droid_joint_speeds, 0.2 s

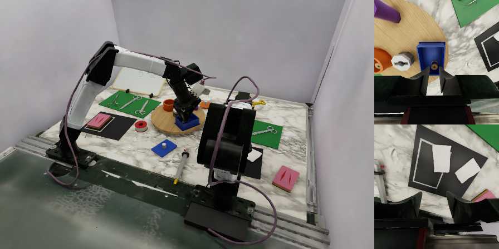R joints 3 56 30 -40 -8 -19, 185 -282 61, 39 16 -91, 40 -92 1, 72. L joints -48 125 104 -46 -5 -11, 333 -44 70, 31 -22 -92, -58 -81 0, 29. Camera -473 -370 673, 75 29 -59, 37 -93 0

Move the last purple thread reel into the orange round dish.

[0.00, 0.00, 0.00, 0.00, 0.00, 0.00, 0.17, -0.01, -0.01, 0.03, -0.03, -0.02, 0.00, 0.67]
